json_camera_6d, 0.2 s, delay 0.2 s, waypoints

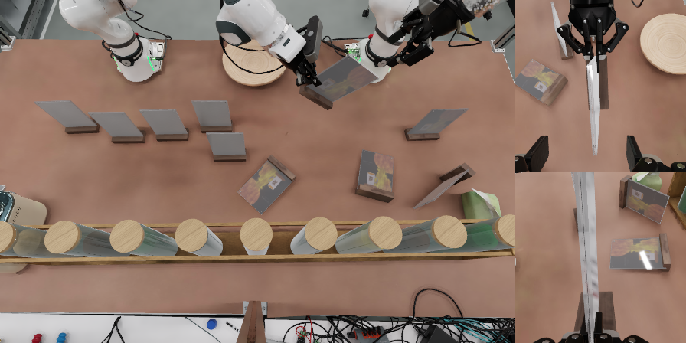R 182 -275 852, 65 36 67, -18 93 -33, 7. L 335 -299 701, -46 23 86, 20 -91 35, 75. Camera 1046, 0 -35 -94
{"right": {"position": [0.182, -0.275, 0.852], "rotation": [0.741, -0.090, -0.665, -0.179, 0.929, -0.325], "gripper": 0.007}, "left": {"position": [0.335, -0.299, 0.701], "rotation": [-0.863, -0.338, -0.376, 0.205, -0.914, 0.351], "gripper": 0.075}}

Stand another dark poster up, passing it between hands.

{"right": {"position": [0.202, -0.277, 0.826], "rotation": [0.693, -0.120, -0.711, -0.194, 0.919, -0.344], "gripper": 0.000}, "left": {"position": [0.325, -0.300, 0.693], "rotation": [-0.861, -0.329, -0.387, 0.195, -0.918, 0.345], "gripper": 0.075}}
